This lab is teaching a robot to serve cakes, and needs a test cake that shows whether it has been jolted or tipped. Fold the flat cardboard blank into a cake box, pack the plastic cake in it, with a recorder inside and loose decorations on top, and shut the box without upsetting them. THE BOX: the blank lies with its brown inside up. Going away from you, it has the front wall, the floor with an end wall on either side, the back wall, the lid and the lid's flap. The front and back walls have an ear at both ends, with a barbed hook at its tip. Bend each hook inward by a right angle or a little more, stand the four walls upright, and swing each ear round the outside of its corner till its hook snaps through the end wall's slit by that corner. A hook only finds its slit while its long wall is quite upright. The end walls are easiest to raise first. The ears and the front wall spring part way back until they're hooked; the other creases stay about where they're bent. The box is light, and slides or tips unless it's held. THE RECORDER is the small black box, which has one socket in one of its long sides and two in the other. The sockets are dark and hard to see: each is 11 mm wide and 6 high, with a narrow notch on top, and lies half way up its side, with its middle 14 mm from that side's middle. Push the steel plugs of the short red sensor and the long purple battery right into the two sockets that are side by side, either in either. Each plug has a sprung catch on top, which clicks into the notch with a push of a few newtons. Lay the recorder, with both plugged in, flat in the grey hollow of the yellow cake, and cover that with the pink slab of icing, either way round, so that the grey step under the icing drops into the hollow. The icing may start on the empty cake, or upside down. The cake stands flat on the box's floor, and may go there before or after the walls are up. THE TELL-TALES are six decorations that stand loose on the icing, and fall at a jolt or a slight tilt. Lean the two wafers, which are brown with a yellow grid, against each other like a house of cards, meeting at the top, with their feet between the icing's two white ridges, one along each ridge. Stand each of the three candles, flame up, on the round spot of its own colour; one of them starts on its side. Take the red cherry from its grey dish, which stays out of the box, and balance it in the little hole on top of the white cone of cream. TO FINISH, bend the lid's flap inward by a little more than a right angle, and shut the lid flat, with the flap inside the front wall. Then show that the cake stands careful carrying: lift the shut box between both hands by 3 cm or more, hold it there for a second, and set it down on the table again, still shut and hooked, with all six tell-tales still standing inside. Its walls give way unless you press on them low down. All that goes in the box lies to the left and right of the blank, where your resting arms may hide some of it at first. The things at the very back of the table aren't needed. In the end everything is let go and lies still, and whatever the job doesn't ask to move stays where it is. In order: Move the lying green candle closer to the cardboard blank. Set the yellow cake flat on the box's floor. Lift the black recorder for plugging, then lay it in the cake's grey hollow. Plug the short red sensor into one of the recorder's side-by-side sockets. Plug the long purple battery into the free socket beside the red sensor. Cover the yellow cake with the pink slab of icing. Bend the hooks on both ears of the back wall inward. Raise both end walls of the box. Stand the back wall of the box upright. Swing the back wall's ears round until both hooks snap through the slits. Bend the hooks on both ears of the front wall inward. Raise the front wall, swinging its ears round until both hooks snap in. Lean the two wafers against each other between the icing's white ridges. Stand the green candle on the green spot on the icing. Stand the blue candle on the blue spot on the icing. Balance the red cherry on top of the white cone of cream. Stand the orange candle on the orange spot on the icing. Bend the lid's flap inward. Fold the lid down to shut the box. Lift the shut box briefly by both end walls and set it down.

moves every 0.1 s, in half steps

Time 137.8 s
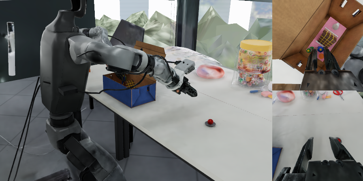C522 R557601482566562543553503415043e496554434 L491607541549585482467500406014e435565573

R577558388474544542500 L499498494
R560562394474538542500e546546550 L501498496
R535560420478526529500e531534540
R515552442483516518500
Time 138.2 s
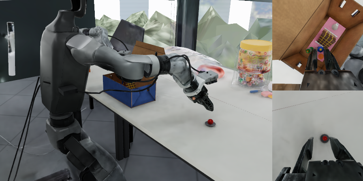C522 R567610470558578524536502407043e503562442 L491607541550585482466500406014e435565573

R506526470491508506500
R503510485496504502500
R501502488
R501500491
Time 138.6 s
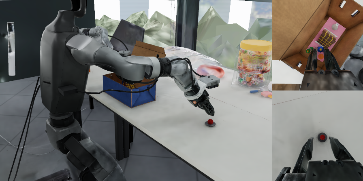C522 R568613469557580522535501406043e503563443 L491607541550585482466500406014e435565573

R502500489
R502498489
R502498494
R501498496
